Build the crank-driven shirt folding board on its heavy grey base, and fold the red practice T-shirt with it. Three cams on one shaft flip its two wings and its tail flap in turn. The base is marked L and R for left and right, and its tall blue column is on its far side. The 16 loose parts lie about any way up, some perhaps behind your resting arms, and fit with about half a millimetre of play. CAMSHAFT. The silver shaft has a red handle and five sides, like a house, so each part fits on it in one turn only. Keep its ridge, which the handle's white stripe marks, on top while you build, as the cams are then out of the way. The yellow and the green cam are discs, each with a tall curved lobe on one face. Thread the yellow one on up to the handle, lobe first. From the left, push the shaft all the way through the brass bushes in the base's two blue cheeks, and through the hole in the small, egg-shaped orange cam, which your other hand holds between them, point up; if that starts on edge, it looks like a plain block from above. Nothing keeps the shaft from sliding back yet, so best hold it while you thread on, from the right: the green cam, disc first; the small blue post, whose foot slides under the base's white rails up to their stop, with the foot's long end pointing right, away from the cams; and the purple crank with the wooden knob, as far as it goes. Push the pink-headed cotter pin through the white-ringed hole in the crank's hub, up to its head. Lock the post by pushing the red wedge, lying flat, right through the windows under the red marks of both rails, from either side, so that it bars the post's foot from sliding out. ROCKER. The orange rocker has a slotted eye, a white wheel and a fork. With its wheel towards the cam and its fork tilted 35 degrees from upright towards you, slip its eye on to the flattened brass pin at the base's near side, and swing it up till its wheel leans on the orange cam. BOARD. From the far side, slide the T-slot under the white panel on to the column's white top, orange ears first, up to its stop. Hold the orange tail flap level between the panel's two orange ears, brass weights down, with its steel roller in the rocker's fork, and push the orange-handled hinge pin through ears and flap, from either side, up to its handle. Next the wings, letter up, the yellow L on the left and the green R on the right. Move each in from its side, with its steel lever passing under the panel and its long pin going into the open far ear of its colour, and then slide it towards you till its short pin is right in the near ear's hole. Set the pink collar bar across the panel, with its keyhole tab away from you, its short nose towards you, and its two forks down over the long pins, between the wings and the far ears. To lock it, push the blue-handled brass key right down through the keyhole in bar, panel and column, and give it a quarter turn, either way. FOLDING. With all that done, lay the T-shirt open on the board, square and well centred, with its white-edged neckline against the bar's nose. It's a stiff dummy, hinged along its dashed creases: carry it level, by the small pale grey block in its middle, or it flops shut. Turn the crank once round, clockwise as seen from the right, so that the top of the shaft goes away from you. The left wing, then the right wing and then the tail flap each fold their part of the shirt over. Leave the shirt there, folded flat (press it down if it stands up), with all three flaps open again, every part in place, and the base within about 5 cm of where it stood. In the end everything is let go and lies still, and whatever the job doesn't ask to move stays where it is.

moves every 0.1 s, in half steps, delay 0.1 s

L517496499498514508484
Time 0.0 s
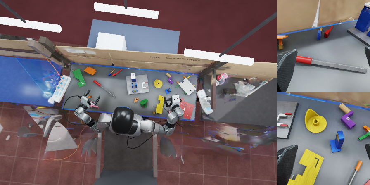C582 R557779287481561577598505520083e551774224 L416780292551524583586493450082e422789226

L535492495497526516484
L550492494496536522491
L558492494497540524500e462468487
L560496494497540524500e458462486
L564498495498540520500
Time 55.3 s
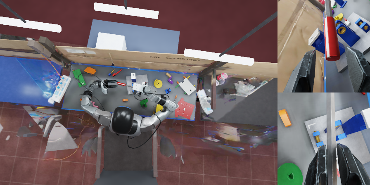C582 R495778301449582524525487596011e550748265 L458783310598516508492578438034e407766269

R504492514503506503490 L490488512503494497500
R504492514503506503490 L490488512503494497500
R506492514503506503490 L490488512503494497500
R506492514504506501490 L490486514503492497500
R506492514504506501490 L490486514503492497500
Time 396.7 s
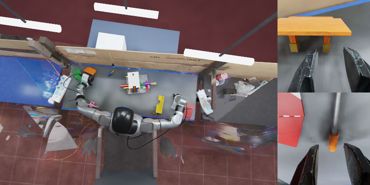C582 R578814289511596527407501537029e559752242 L400811334536551578591499458029e402760264

R498508499499498502471 L490500499
R501504498500498500484 L490500499
R501504498501498498492 L488500497
R501504498501498498492 L488500497
R501504498498500499492 L488500497
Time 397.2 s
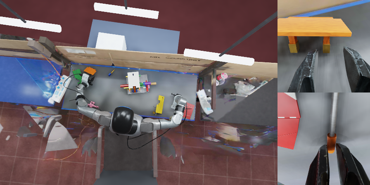C582 R577814290510596528407499537009e559753243 L401811334537551578591499458029e402760264

R498504499 L488500497
R499504498 L487500496
R499506496 L487500496
R499506498 L487500496
R499506498 L487500496
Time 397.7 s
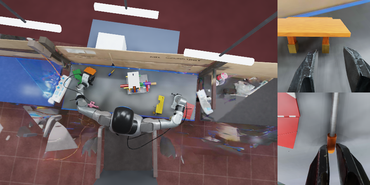C582 R578814290510596527407499537009e559753243 L401811334537551578591499458029e402760264

R499504498 L487500496
R499504498 L487500496
R497504497 L487500496
R499504498 L488502497
R497504497 L490502497
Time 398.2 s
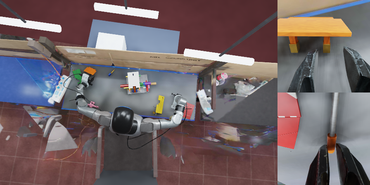C582 R578814290510596527407499537009e559753243 L400811334536551578591499458029e402760264

R497504497 L490502497
R499504498 L492502498
R499504498 L492502498
R497504497 L495502496
R499504498
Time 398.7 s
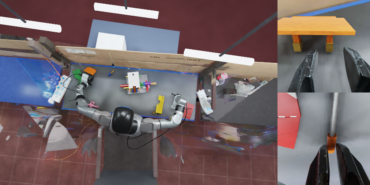C582 R578814290510596527407499537009e559753243 L399811334535552578591500459029e402760264

R497504497
R497504497 L497502497
R497504497 L497502497
R499504498 L497502497
R499504498 L494502498
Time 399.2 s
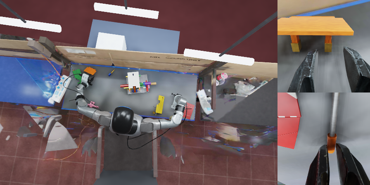C582 R578814290510596527407499537009e559753243 L400811334536552578591500459029e402760264

R497504497 L494502498
R497504497 L491502495498502501500
R497504497 L491502493
R499504498 L493504496
R499504498 L498502499
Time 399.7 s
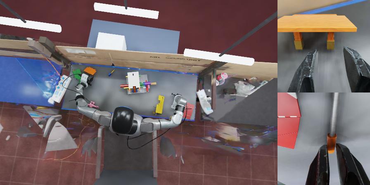C582 R578814290510596527407499537009e559753243 L398811333536553577591500458029e402760264

R497504497 L500502500
R499504498
R497504497
R497504497
R497504497
R499504498
R499504498 L500500500
R499504498
R499504498 L502500501
R499504498 L504500501
R499504498
R497504497
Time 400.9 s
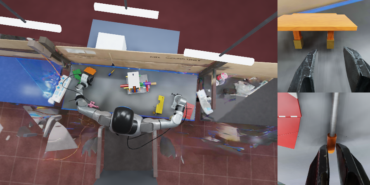C582 R578814290510596527407500537009e559753243 L399811333536553577591500458029e402760264

R499504498 L502500501
R496504499 L501498502502500501500
R497504497
R497504497 L501498502
R496504499
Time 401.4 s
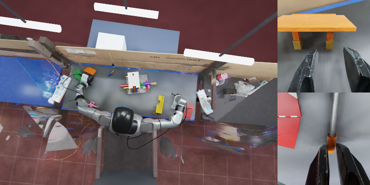C582 R578814290510596527407500537009e559753243 L399811334536553577591500458029e402760265

R496504499
R496504499
R496504499
R496504499
R496504499
R496504499
R496504499
R497504497
R496504499
R496504499
R496504499
R496504499
R496504499
R496504499
R496504499
R496504499
R496504499 L504506507
R499504498 L507510512501498498500
R499504498 L504512514
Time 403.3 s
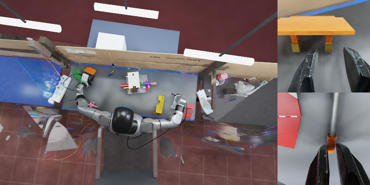C582 R578814290511596527407500537009e559753243 L400812335537551578590500457029e403761265

R499504498 L496508507
R499504498 L496506505
L499508504
L500508506
R499504498 L500510506
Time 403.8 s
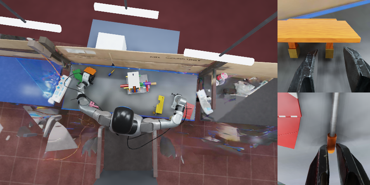C582 R578814290511596527407500537009e559753243 L401813337536551578591500458029e404763267

R499504498 L501510504
R499502498 L499510504
L501510504
R499504498 L501508502498500501470
R499504498 L496504499498500501470
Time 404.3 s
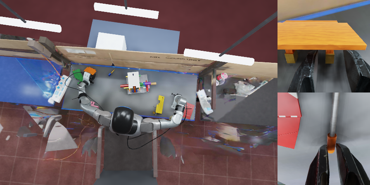C582 R578814290511596527407500537009e559753243 L402814339536551578591500459016e406765269

R499504498 L497504497498500501484
R499504498 L497504497498500501491
R499504498 L499504498498500501491
R499504498 L499504498498500501491
R499504498 L499504498
R499502498 L499504498
R499504498 L499504498
R499504498 L499504498
R499504498 L499504498
R499504498 L499504498
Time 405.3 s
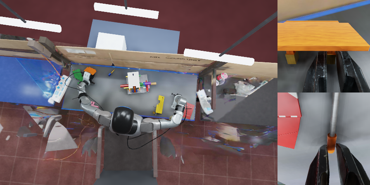C582 R578814290511596527407500537009e559753243 L402814339536551578591500458010e406765269

L497504497
R499504498 L499502498
R499502498 L499502498
R499504498 L501504498
R499504498
hold
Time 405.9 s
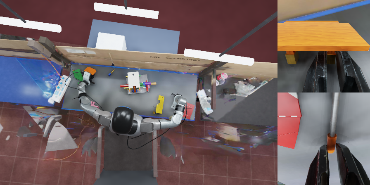C582 R578814290511596527407500537009e559752243 L401814339536552578591500458010e406765269

R499504498
hold
R499502498
R499502498
R499504498
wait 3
R501480498
R500456500502500501491
R484432506502506501491
R470418516506514500491
R469440514503512503491
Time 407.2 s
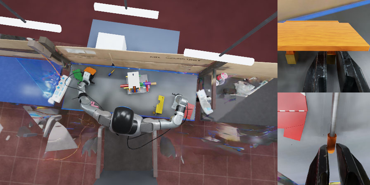C582 R576807289513596525409502541009e560750242 L401814339536552578591500458010e406765269

R478460510503522503491
R488476507501534502491
R485478510505546504491 L500478500
R482480512505548504491 L500454500
R483480508505548504491 L521440498515496504490
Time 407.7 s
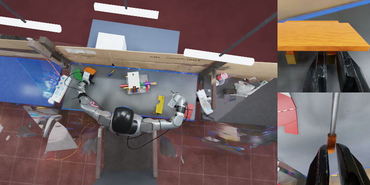C582 R573802290519596521421502561009e560750241 L400813338535555576591499459010e404762267

R485480508505550504491 L549436502533492509490
R486484506503550503491 L570438497543490508490
R487482511505550504491 L580430498548488508490
R485486508503550503491 L577430493548486506490
R488486507503550503491 L572426489550484506490
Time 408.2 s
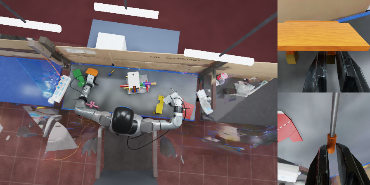C582 R570800291525596514448501585009e560751240 L410804335520539590595516472010e400755261

R488486507504550501491e499496510 L574432482548484501490
R489486509504548501491e498492514 L578434475546482499490
R486492504502548501491 L580442467538476492490
R487496502501550502491 L580448461531472486490
R489496503502550501491 L568462459518470480490
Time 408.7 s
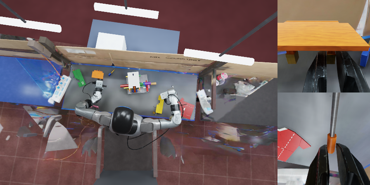C582 R567800292527596505481500598009e559752244 L424796328501514599598522496010e400758261

R493494504502550499491e495498526 L559472461510470478490
R493494504502550499491e496484528 L547484468501470475490
R491498502501550498491 L539490472495470476490
R490504497500550500491 L528498477488470476490
R490506497500550500491 L521508479484470475490e520540504
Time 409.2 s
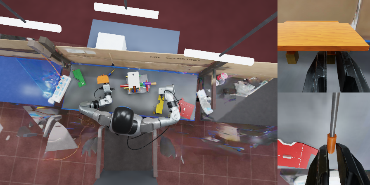C582 R564799294529596496516499599009e558752250 L433796321478519596597509520010e404768263

R490506499499552502491 L513514483482470474490e519540499
R490508499499552502491 L508516486480472476490
R493510496498552501491 L505516491479472477490
R495510496500552500491 L503520490479472477490
R489520501500540500491 L498510499487474482490
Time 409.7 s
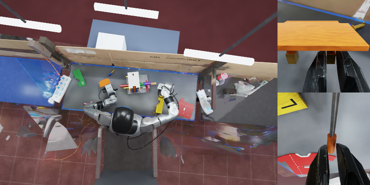C582 R561802294524596486549500587009e555752257 L436806315463543582591502541010e410778261

R486526504501528498491 L490500507491480487490
R488524507502516499491 L489498509496486493490
R491518508503512497491e489496518 L494498505496488493490
R495514509505510497491e491490516 L499500502498490491490e523524486
R494508505502508501491 L499492504502494492490
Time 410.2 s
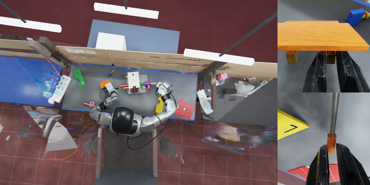C582 R558808295522596482560501580009e552754261 L435809314456554572586501551010e416787255

R499510502 L496490507507498496490
R503506505 L502494507507500496490
R502506507 L502496507507498496490e517516484
R503506505e498490508 L505496506507498496490e520518481
R501506504e498488508 L500494506509498496490
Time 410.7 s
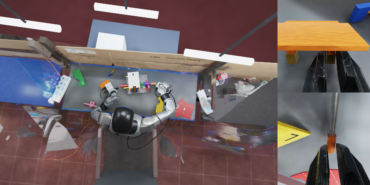C582 R557811295522596482561500579009e551754263 L435812314456555571585501552010e418789253

R502506501 L497490510511500499490
R504504501 L502490509509500496490
R505498506 L504486507507500496490e513508491
R503498505 L505486506507500496490e513508491
R503496505 L504482507509500496490
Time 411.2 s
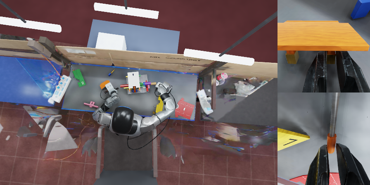C582 R557812295522596482562501579009e551753263 L434814314455555571585502552010e421791251

R501496504 L502478509511500497490
R501496504 L504480507510500495490
R501496504 L505482506510500495490
R501496502 L505482506507500496490
R503496503 L505482506509500496490
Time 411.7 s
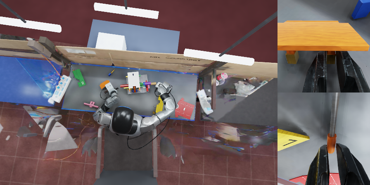C582 R557812295521596482562501579009e551753263 L434813315455554571585502552010e421791250

R503496503 L507480506510500495490
R503494503 L507480506510500495490
R503496503 L507482506508500494490
R503496503 L507482506508500494490
R503496503 L507482506508500494490
R503494503 L507482506508500494490
R501494502 L507482506508500494490
R501496502 L505486506507500496490
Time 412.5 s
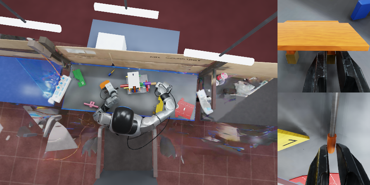C582 R557812295522596482562501579009e551753263 L434812315456553572585501552010e421791250

R503496503 L503490503
R503496503 L501494502
R501496502 L501494502
R501496502 L501496502
R501496504 L501496502
R503496503 L501496502
R503496503 L501496502
R501496502 L501496502
R501496502
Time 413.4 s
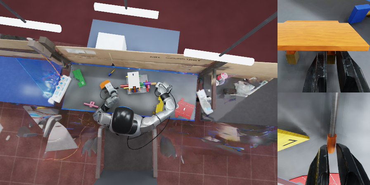C582 R557812295522596482562501579009e551753263 L434811315456552573585499552010e421791250

R501496502
R503496503
R503496503
R503494505
R502492507501504498491
R502494507
R502496507 Le514508487
